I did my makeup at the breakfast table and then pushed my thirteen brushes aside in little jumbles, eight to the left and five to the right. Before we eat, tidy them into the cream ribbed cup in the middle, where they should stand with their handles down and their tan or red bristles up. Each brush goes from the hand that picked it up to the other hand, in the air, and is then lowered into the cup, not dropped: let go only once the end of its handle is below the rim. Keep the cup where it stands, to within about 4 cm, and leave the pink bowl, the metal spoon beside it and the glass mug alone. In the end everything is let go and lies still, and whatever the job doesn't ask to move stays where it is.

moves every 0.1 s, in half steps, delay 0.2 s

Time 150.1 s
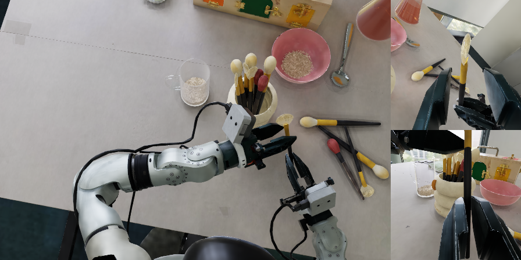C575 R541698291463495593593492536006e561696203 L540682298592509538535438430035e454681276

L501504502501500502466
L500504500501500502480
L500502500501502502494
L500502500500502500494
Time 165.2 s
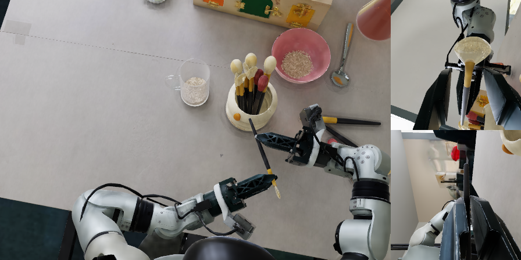C575 R526690299405502530503600501005e568677249 L534692279590470532529595506034e452692265

L502500506500498500480
L502500506500500500493
L500500506500500500493
L499500504500500500493
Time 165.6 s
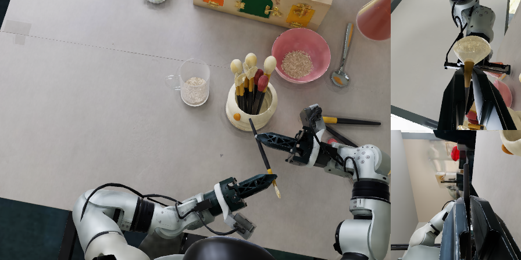C575 R527690299405503530503600502005e568677249 L534692279590471532529595506008e452692265

R498500499499500502535 L499500504
R499500498499500502535
R504500499501500502525e506490500
R510502497500500500506e508488500
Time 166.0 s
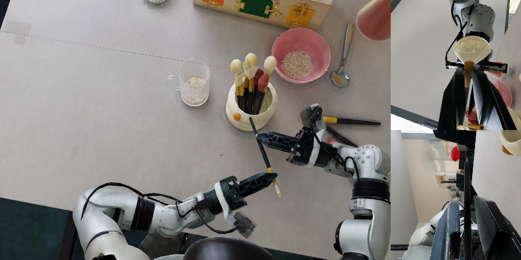C575 R526690299405502530503600501033e569677249 L534693280590471533529596506008e452692266

R519502495
R527500493
R539504489501502496500 L500498500
R546508487504502493500 L500498500498500501493
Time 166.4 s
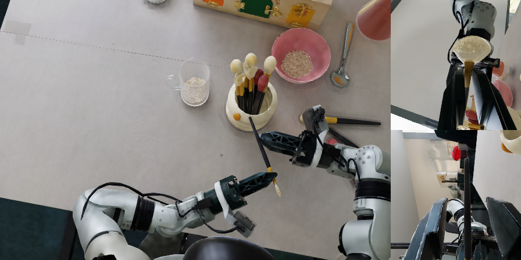C575 R530689298405501530502600501039e570675249 L534692280590471533529595506008e452692266

R555516483513502480500 L502486508486502495493
R556522478519502470500 L504474515475502492493
R560526475525504464500 L506462523462504490493
R553530475527502463500 L509456525456506489493
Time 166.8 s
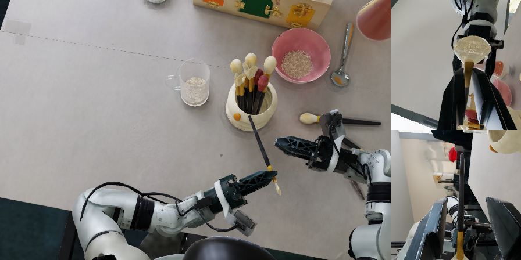C575 R538691295406508532511599507039e574673246 L534691282589471535531595500008e452691266

R554528479529502463500 L509452526454506490493
R555526481531504460500 L510450528454506490493
R557528480529506461500 L510452528454506490493
R557526482531506460500 L509452531452506492493
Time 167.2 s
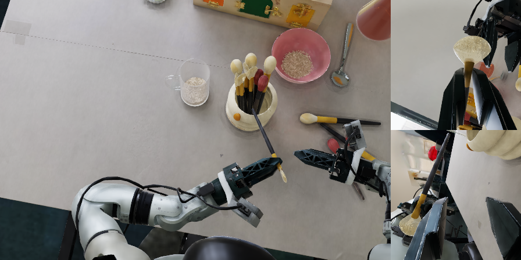C575 R549697289411526537536591523039e580671236 L536682287589477540536589471008e452689269

R560524485530506459500 L509454531452506492493
R560524485530506459500 L507452531453504494493e522502511
R560524485528506459500 L507456533451504497493
R563522487528506459500 L506456536453502496493
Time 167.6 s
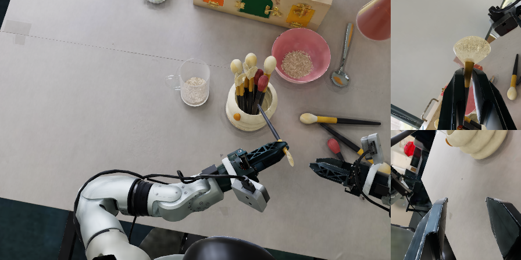C575 R557702286418537544554577534039e582670229 L538676292589485543538577449008e455688271

R565520488529508455500 L504460538452500499493
R567520488527508455500 L504466536452500499493
R567518488527508455500 L500472539451498501493
R570518489527508455500 L500480544451496501493
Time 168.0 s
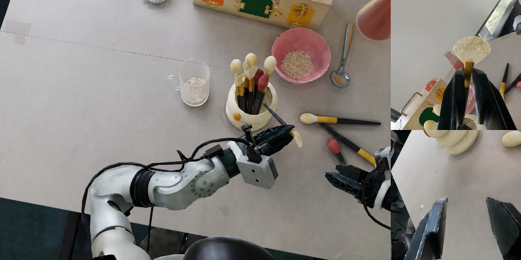C575 R567707283430549553571557541039e584668222 L539668297590495544538559429008e462687274

R571518487525508454500 L499486548451492501493
R573514488522508452500 L497492549451490501493
R569512487519508455500 L495498549452486501493
R561510489516508460500 L493504550452484499493
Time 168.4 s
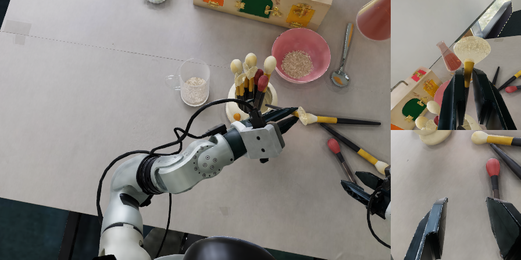C575 R577712280446556563584532544039e584667216 L540663304588508547541537417008e470684277

R543504492510506475500 L488512553455480496493
R528500496506504484500 L482518555459476493493
R520498497502502491500 L477522552467474493493
R517500493500502492500 L478520541477478492493
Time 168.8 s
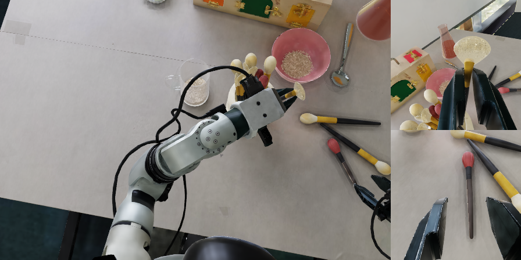C575 R583713279456558568589517543039e584666213 L538665313582519553552512415008e477682278

R515500494498502494500 L482516532483482492493
R515500494498502494500 L486516525488486493493
R512502497 L494510514493492498493e492500500
R507502496 L493510512496494499493e486500502
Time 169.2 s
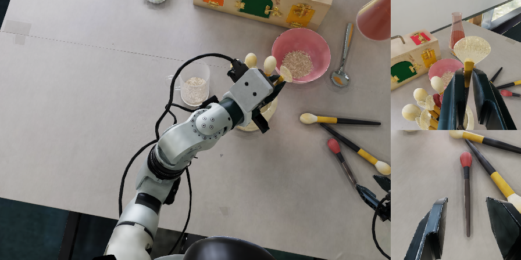C575 R584713279457559568589515543039e584666213 L534668319577522560562499422008e479684277

R503500497 L501508504497498497493
L501508504496498495493
L498506507497496497493
L498506507497496497493
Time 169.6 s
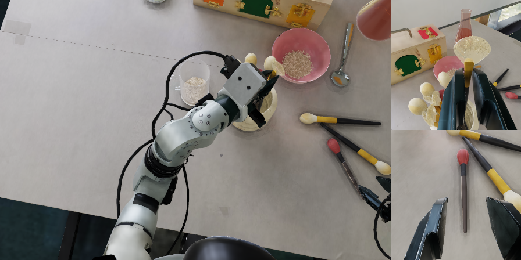C575 R585713278458560568589514542039e584665213 L532670322573523564566496425008e477684277

L498506507497496497493
L501504504
hold
L506500498
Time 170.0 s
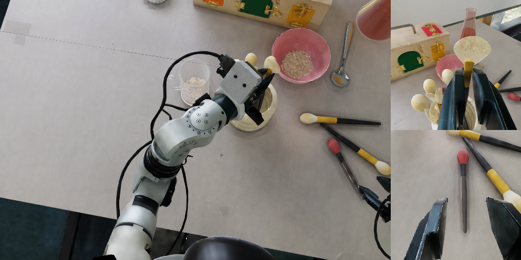C575 R585713278458560568589514543039e584665213 L531671323572523566568494427008e477685276

L505500496
L505500496
L505500496
L505500496
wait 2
